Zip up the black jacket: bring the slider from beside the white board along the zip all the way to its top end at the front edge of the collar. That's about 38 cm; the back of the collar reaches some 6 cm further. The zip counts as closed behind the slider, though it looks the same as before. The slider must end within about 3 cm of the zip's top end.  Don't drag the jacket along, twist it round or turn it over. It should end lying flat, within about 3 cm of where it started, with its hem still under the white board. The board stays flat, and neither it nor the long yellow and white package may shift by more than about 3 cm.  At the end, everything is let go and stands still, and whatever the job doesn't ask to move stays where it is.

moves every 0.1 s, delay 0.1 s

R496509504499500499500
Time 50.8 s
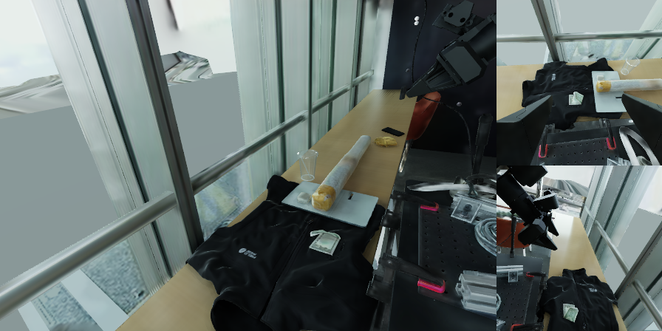C525 R575525372439565546560500580086

R493518508
R485534516498501497492
R480547521497501496492
R477554525496502495494
R477556526495502495500
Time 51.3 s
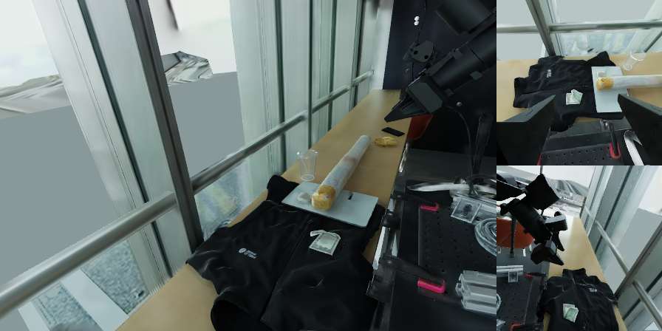C525 R569541379443569544561500579076

R476556526496502495491
R476556527496501495500
R476556527496501495490
R476556526496502495500
R476556526496502495490
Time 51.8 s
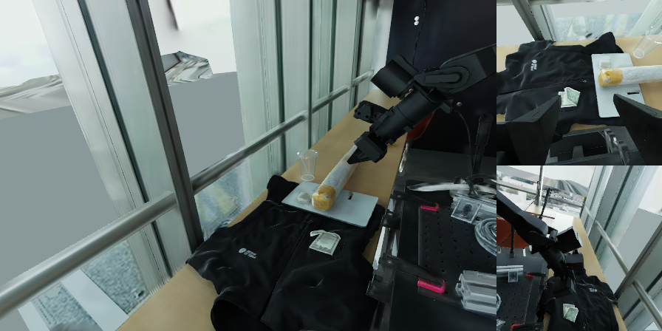C525 R557570393451578540563499578060

R475556526496501495500
R475555527496502496490
R475555526496502496500
R476555526496502495495
R476555526496501495500
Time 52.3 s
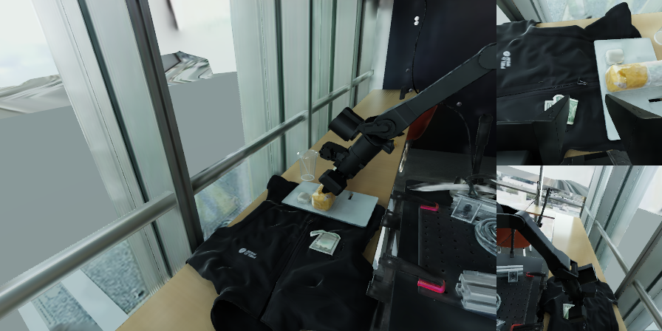C525 R546599405460584535565499576046

R478549525497501496500
R480545522497501496500
R484534517497501497500
R488528513498501497500
R493516508
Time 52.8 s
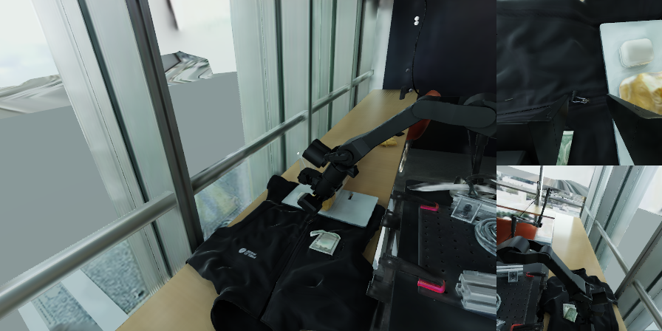C525 R537622416467589531566499575047

R495508504
R497502502
hold
hold
hold
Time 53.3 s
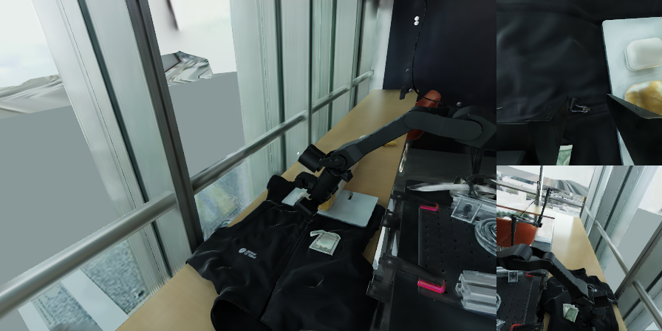C525 R535626417468590531567498575047

R501506495500501500500
R503513491500502500500
R504520490499503500500
R504521493500504500500
R502515495
R502509498
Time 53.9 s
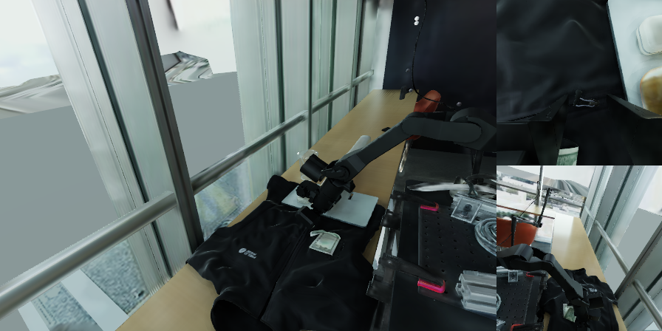C525 R537633414469590532570498572047

R500502500
hold
R499501500499500500494
R499501500499500500494
R501501500500500500489
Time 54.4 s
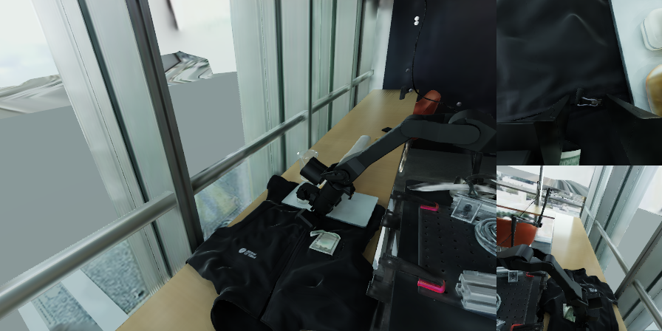C525 R536634414469590532570499571040

R502501501500501500489
R500501499500500500489
R500500500500500500489
R501501500500500500494
R501501500500500500489
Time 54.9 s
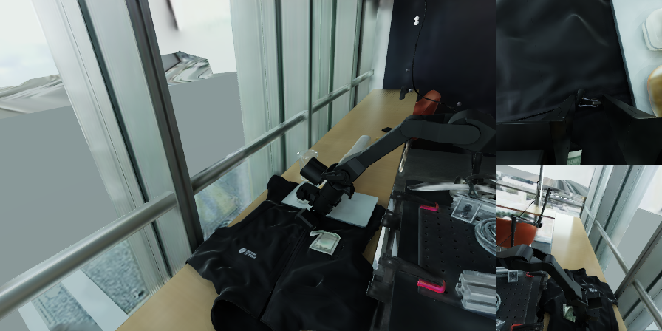C525 R536634413469589532570499572031

R501501500500500500494
R500500500500500500494
R500500500500500500494
R500500501500500500505
hold
hold
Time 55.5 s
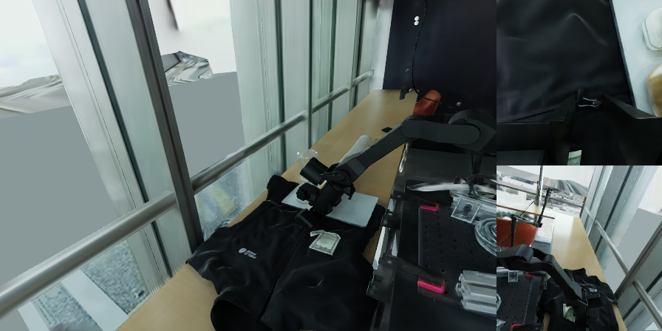C525 R536634413469589532570499572031

R497499495
R494498491
R488498480500498500500
R482497471500497500500
R477497461500495500500
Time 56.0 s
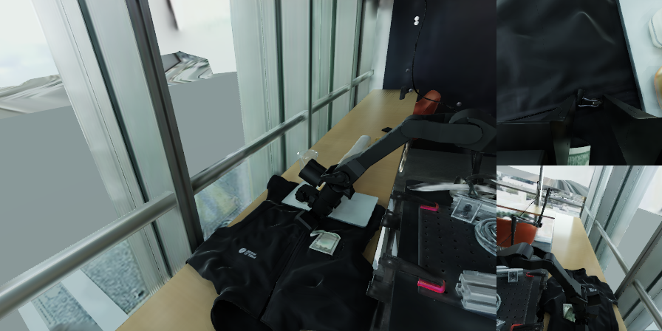C525 R535634411469589532570498571031

R474498457500494500500
R472498454501494501500
R470496453501494502500
R471497453501494502500
R471496453501494502500
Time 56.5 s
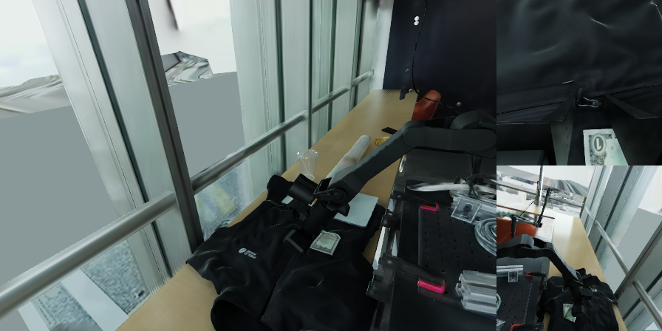C525 R522634389467589532565497576031

R470496453501494502500
R470496453501494503500
R470497452502494503500
R471497452502494503500
R470496452502494503500
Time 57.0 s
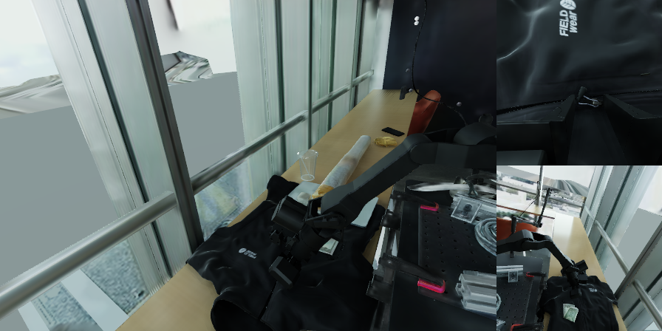C525 R509633367461587531559497581031

R471496453502494504500
R472496453502494504500
R472497453502494504500
R473496457501495504500
R476496460501495504500
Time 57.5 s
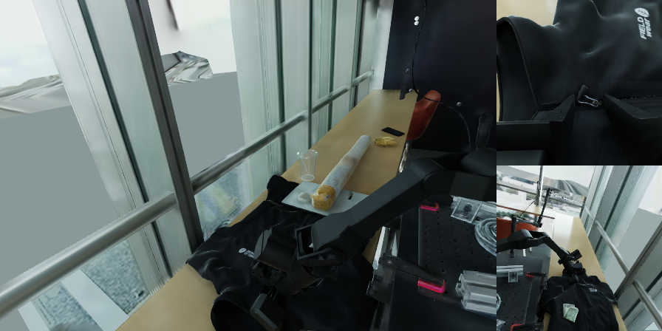C525 R496632346454583531552497585031

R481497468501496503500
R484497474501496503500
R490498483501497502500
R494497489
R497498494
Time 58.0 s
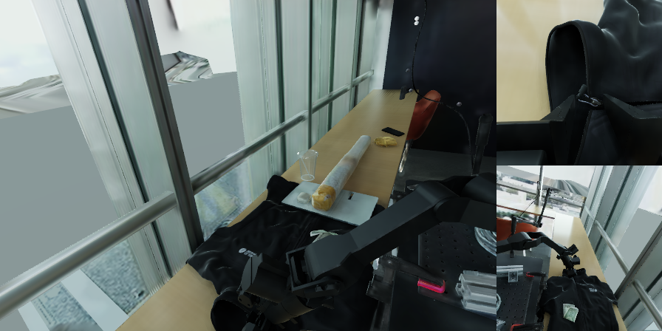C525 R489632334449580531548497588031

R498498497
R498498498
R498497498
R499498498
R499499497
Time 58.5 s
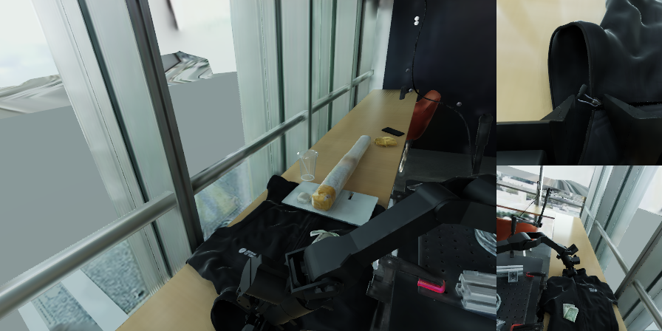C525 R488632334449580531548497588031

R499499498
R499499498
hold
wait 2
R500499500500500500516
R500500500500500500516
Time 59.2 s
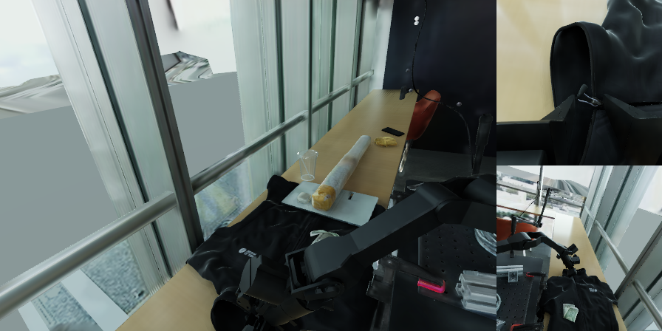C525 R488632333449580530547497588034

R500499500500500500510
R500499502
R505494503
R508487503
R517474503
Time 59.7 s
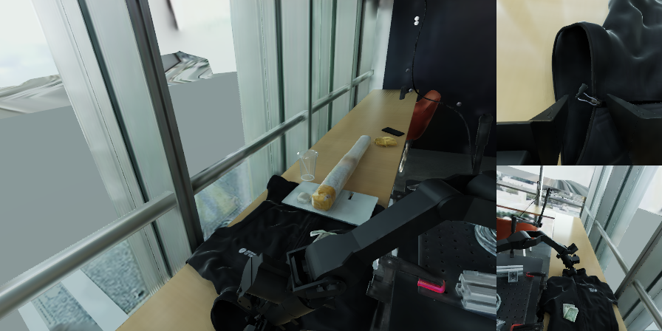C525 R489630333449581529546497589045

R524462505
R530453507
R532449508
R534448508
R534448508
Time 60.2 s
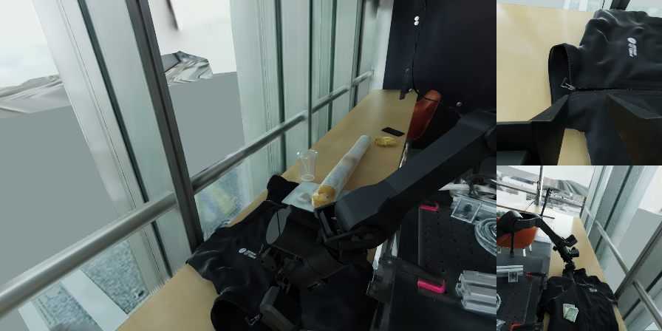C525 R502609336448580529547498588045

R533450508
R532453507
R522468505
R513481503
R506492500
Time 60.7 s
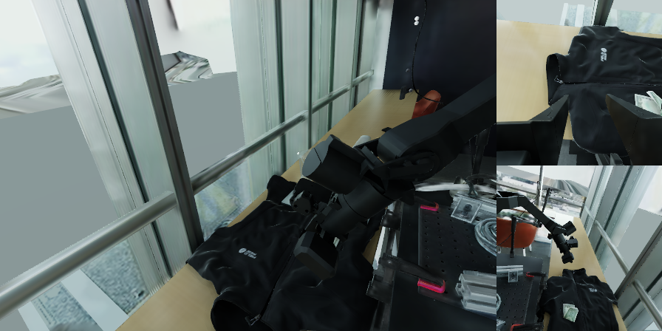C525 R515587340448580530547498588045

R503498500
hold
hold
hold
hold
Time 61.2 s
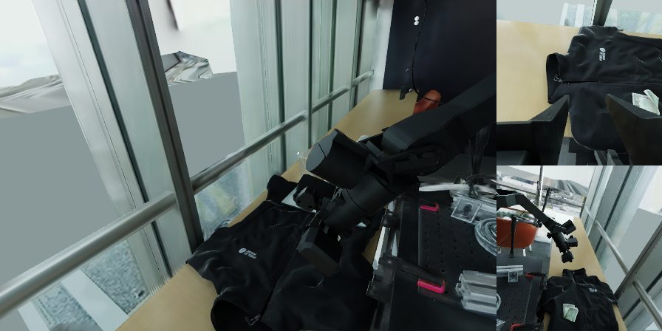C525 R516586340448580529547498588045

hold
hold
hold
hold
hold
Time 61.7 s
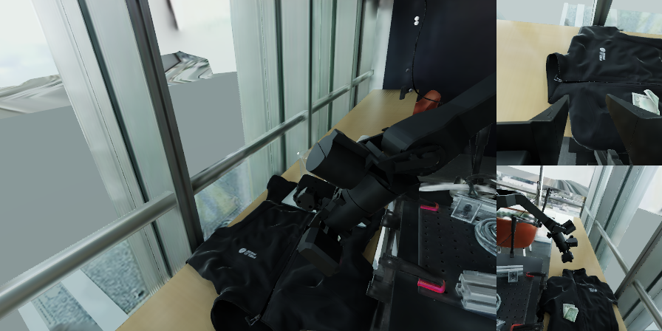C525 R516586340448580529547498588045

hold
hold
hold
hold
hold
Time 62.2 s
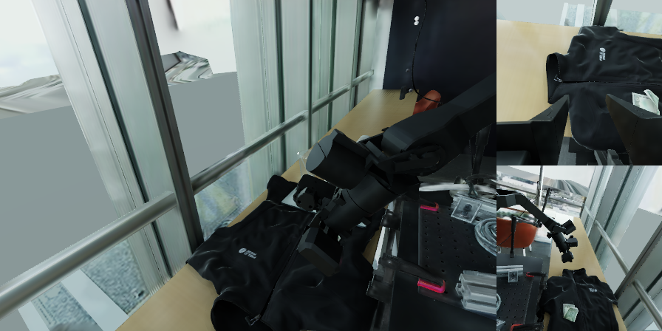C525 R516586340448580529547498588045

done
